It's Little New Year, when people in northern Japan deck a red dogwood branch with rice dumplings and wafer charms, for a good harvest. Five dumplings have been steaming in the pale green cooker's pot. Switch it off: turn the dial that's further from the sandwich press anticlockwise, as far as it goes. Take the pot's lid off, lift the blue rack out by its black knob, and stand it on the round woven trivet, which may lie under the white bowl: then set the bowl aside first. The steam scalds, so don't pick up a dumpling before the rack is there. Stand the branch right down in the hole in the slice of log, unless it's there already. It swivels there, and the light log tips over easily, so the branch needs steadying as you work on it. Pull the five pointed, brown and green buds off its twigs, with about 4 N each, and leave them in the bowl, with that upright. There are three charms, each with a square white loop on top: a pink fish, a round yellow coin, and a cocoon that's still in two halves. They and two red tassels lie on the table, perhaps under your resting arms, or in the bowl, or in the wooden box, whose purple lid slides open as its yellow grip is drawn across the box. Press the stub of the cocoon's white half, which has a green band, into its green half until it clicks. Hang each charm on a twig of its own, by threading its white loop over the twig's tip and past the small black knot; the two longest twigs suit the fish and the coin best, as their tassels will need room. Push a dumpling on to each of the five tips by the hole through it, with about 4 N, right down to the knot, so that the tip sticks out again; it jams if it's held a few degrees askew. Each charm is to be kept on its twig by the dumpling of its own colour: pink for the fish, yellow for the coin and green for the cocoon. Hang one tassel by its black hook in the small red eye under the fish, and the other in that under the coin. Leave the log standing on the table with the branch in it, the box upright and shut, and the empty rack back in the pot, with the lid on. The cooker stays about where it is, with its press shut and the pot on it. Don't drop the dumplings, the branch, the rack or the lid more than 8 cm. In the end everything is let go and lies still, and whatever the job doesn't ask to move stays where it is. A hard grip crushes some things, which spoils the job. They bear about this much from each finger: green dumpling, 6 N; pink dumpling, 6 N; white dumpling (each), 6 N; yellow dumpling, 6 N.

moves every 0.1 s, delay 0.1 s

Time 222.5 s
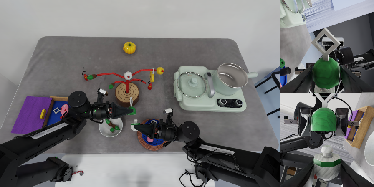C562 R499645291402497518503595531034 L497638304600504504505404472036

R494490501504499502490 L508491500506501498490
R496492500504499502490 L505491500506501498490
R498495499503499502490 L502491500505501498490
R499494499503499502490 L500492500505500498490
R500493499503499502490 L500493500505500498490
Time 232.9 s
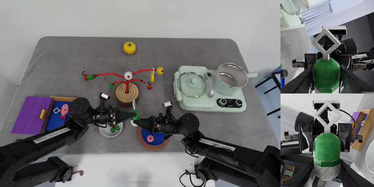C562 R499642295401497513502593536034 L499638301600502507504405468036

R501487506505504504490 L501504489498507501490
R500489504505502504490 L500502491499506501490
R500490502505501503490 L500501494499505500490
R499492499504500502490 L500500496499504500490
R499494497503499502490 L499498498500503500490
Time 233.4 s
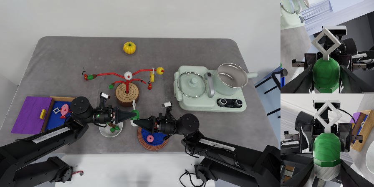C562 R499641295401497514502593536034 L499638301600502505504405468036

R499494497503499502490 L500498499
R500494497503499502490
R500495498503499502490
R500494498503499502490
R500494498503499501490
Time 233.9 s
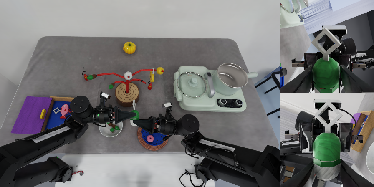C562 R499641295401496515502593536034 L499638301600502504503405468036

R500495498503499501490
R499496498503499501490
R499495498503499501490
R500495498503498501490
R500496498503498501490
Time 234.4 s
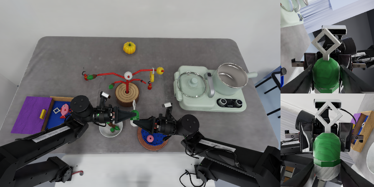C562 R499641295401496515502593536034 L499638301600502503503405468036

R500496498503498501490
R500495498503499501490
R500495498503499501490
R500496498503499501490
R499496499503499501490
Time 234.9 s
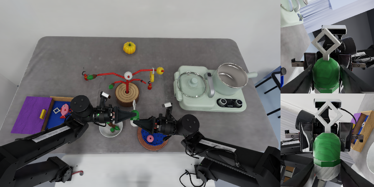C562 R499641295401496515502593536034 L499638301600502503503405468036

R499496499503499501490
R500496499503499501490
R500495498503499501490
R500495498503499501490
R500496499503499501490
R500496499503499501490
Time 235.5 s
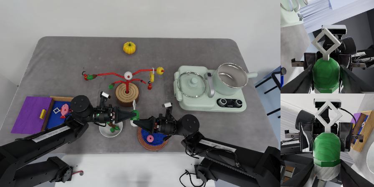C562 R499641295401496515502593536034 L499638301600502503503405468036

R499495498503498501490
R500495498503498501490
R500496498503499501490
R499496498503499501490
R500495499503499501490
R500495498503498501490 L500500500500499500518
R500496498503498501490 L500500500500499500518
R500496498503499501490 L500500500500499500515
R500494499503499502490 L499501501
R500494499503499502490 L499502501
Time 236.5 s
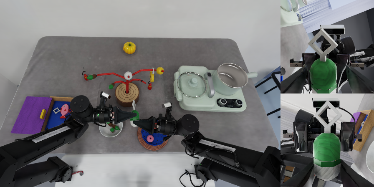C562 R499641295401497514502593536034 L499637300600502503503406467052

R499494499503499502490 L499502501
R500493499503499502490 L499502502
R511494500503499502490 L483502501
R522496501503499502490 L468503501
R524500512513506497490 L464494508506498504500
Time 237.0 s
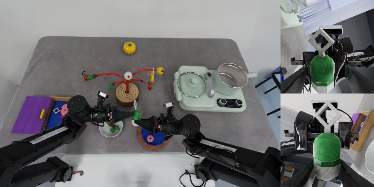C562 R501642296401497515502593536034 L495637301600501504503406467052

R520503521522513491490 L468484516513496509500
R517506527528517485490 L477476525526495518500
R515507529529518482490 L483476528534495525500
R514506529529517479490 L486486527536501531500
R514505528528516477490 L487494526536507534500
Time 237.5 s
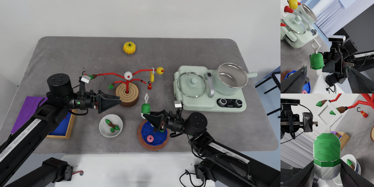C562 R510645306407508537530575559034 L484622311597519514524427436052

R514505527527514474490 L489504524533515534500
R514504526526512472490 L490507523531522534500
R513504526524510471490 L492513523527530531500
R512504526523509470490 L492516523524536529500
R509504525517506477490 L494525530516532521500
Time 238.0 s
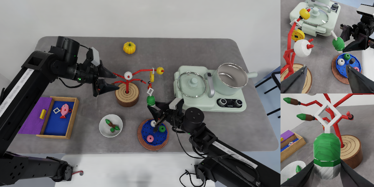C562 R517649318425527561567529569034 L482620327581558507520484403052

R506503523511503486490 L495531536510526514500
R500502521507500495490 L497536541503515507500
R495500521505499499490 L498539543500507504500
R494494513505498502490 L498525524498502502500
R495489506505498503490 L498511506
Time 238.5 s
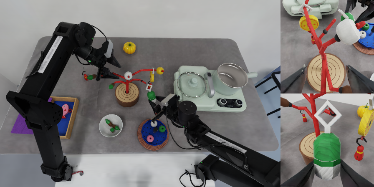C562 R520656327435535567574509567034 L482632345571570495493499400052

R496488502504498503490 L498500497
R497491502503499502490 L498501497
R497491501503499502490 L498502496
R497491501503499502490 L498502496497500500500
R497491501503499502490 L498502496497500500500
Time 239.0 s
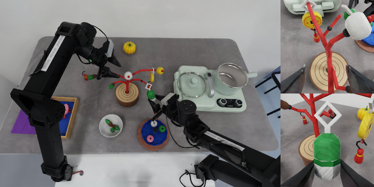C562 R519655328434533567573509567034 L482635348571571495493500400052

R498491502503499502490 L498503496497500500500
R498491502503499502490 L498502496496500500500
R498493501502499501490 L499502496496499500500
R498493501 L499502496497499500500
R498493501 L499503496496500500500
R498494501 L499502496497500500500
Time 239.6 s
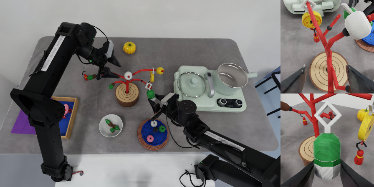C562 R519654328434533568573509568034 L482635348571571495492500400052

R498495501 L499502496496499500500
R498494501 L499503496496499500500
R498494501 L499502496496500500500
R498495501 L499502496497500500500
R498495500 L499502496496499500500
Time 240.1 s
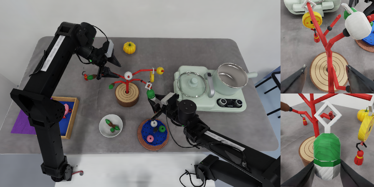C562 R519654328434532568573509568034 L482635348571571495492501400052

R498495500 L499503496496499500500
R499495501 L499502496496500500500
R499495501 L499502496497500500500
R499495501 L499502496496500500500
R499495501 L499503496496499500500
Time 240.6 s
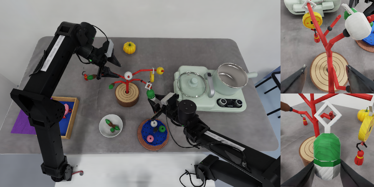C562 R519654328434532567573509568034 L482634348571571495492501400052

R499495501 L499503496496499500500
R499495501 L499503496496500500500
R499495501 L499502496497500500500
R499495501 L499502496496500500500
R499495500 L498503496496499500500
